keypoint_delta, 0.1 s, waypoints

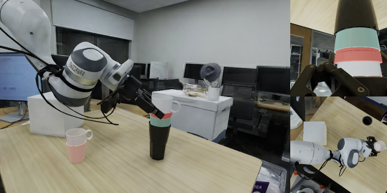R 67 168 533, 82 57 -8, 9 0 100, 75. Camera 336, 1 21 98, 100 -5 0

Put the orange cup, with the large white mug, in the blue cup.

R500499500499501487501501511
